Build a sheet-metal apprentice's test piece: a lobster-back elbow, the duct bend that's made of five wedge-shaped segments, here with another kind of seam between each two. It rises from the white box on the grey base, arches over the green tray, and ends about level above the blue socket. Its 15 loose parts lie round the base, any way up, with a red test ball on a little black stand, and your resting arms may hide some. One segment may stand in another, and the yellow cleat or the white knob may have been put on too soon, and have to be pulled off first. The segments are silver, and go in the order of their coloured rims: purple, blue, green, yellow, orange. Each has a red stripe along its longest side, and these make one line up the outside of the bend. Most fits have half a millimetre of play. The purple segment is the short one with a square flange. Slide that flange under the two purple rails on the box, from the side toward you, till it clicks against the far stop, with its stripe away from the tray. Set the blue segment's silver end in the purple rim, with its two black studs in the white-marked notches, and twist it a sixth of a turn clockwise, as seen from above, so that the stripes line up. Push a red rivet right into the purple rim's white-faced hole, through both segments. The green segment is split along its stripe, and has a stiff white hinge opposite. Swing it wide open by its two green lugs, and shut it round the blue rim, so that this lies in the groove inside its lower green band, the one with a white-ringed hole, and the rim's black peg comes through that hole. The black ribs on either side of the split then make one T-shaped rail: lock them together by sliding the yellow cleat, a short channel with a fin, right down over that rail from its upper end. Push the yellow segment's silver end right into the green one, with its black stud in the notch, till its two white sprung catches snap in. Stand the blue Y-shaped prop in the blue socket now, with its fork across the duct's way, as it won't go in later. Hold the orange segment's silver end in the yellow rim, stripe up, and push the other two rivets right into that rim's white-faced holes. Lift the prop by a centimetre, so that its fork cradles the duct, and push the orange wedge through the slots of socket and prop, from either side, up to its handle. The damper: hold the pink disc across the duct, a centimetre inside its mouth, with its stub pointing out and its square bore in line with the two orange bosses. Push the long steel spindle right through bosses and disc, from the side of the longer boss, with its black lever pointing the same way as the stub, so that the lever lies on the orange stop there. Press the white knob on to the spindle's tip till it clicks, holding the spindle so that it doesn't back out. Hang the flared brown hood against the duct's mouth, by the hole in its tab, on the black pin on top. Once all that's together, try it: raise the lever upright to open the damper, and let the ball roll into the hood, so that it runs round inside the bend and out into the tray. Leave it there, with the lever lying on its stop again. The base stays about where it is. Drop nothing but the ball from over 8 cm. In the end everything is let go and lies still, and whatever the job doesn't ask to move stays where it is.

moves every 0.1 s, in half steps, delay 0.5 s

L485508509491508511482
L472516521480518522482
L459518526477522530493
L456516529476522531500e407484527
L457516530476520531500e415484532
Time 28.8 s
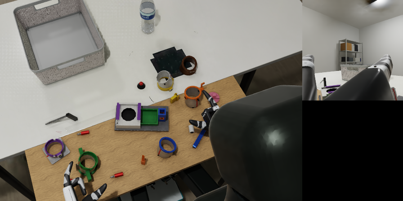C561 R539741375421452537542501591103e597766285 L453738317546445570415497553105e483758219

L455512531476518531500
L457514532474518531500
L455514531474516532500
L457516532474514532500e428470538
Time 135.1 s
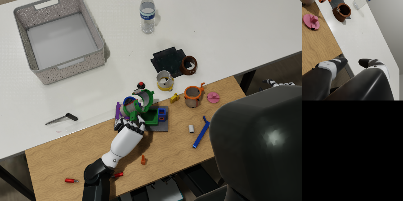C561 R601749399443537573526423559018e636753292 L486744365527524593569428498023e457754263

hold
hold
L495502502
L492502503
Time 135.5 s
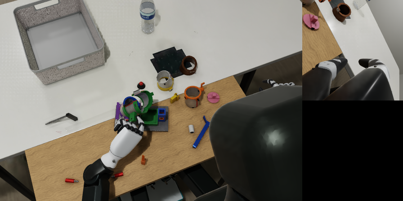C561 R601749399443537573526423559018e636753292 L486746365527525593569428499023e457754263

L495502502
hold
hold
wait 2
L497498501503498499490
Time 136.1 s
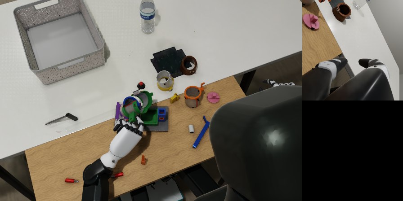C561 R601749399443537573526423559018e636753292 L485746366527525593569428499023e457754263

hold
hold
hold
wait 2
L503502499
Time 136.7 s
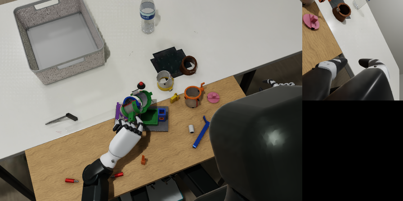C561 R601749399443537573526423559019e636753292 L485746366527524593569428499023e457754263

L504502500502502501490
L504502500
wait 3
L503500503
L502502505
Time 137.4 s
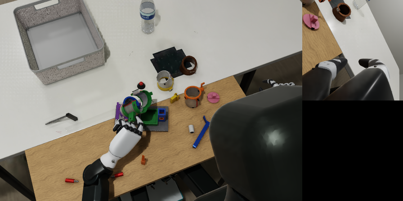C561 R601749399443537573526423559019e636753292 L485746366527523593569427498023e457754263

L501502507
L501500507
L501500507
L499498508
L501500509
L501500507
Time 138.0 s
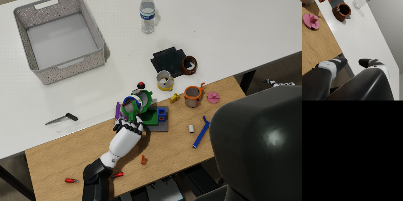C561 R601749399443537573526423559019e636753292 L485746367527523593568427498023e458754264

L500500504
hold
hold
hold
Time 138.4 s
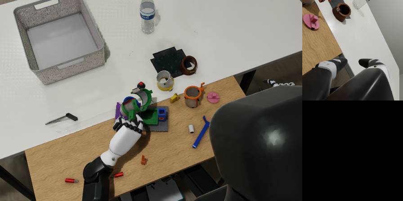C561 R601749399443537573526423559019e636753292 L485746368527523594569427498023e458754266

hold
L501500503498500499490
L501500507
L503500510
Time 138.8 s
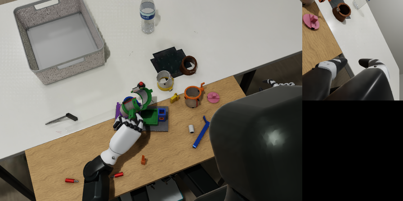C561 R601749399443537573526423559019e636753292 L485746369527523593569427498023e458754267

L502500512
L500500500
hold
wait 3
L500502504
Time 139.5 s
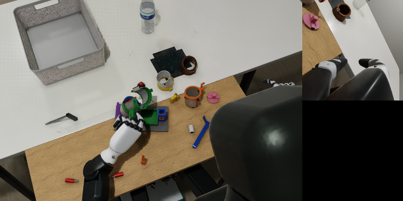C561 R601749399443537573526423559019e636753292 L485746369528523593569427498023e458754267

L500502506
L501502509
L500500511
L500500511
L501500509
L500500506
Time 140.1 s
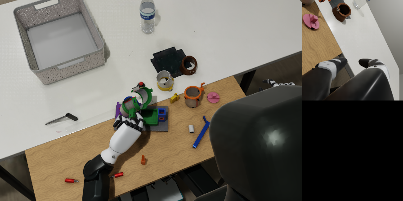C561 R601749399443537573526423559019e636753292 L485746369527523593568427498023e458754267

L501500503
L499500502
L500500500
hold
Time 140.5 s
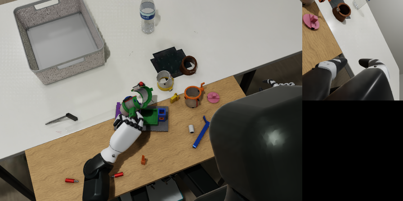C561 R601749399443537573526423559019e636753292 L485746370528523593569427497023e458753268

hold
hold
hold
hold
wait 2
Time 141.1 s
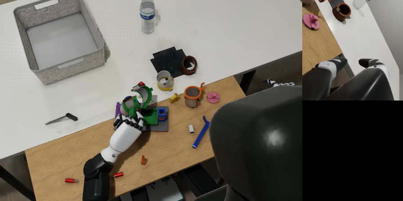C561 R601749399443537573526423559019e636753292 L485746370527523593568427498023e458753268

R469502496503494499476
R441502491505490498476
R423502488504486500494
R417498487506486500500
R418496488508486501500
R418496488508486501500
R418496488508486501500
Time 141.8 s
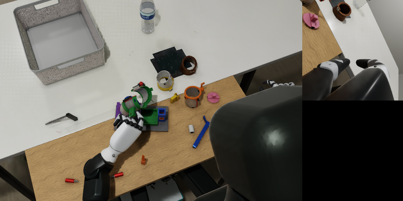C561 R600750399443538573524423559005e635754292 L485746370527523593568427498023e458753268

R415494487508486501500
R417496487508486501500
R415494487508486501500
R415496487508486501500
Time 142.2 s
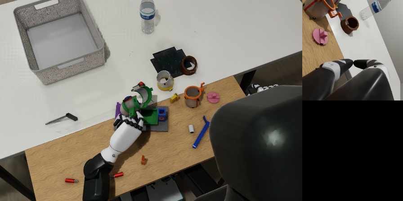C561 R586751397438536570518420558000e630756293 L485746370527523593568427498023e458753268

R417496487508486501500
R417496487506484500500
R417498487507486499500
R418496488507486499500
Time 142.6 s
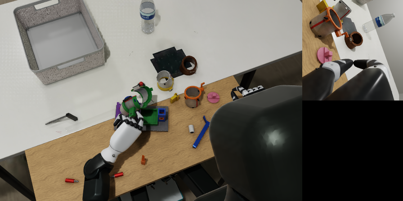C561 R572752394433534567513417555000e624759294 L485746370527523593568427498023e458753268

R417496486506486500500
R417496487508486501500
R417496487508486501500
R417496487506486500500
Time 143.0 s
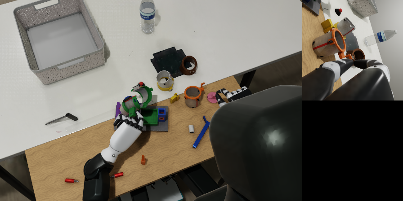C561 R558751392429531563507414551000e618761296 L485746370527523593568427498023e458754268

R415496487506484500500
R417496486506484500500
R417496486507486499500
R417494487509486499500
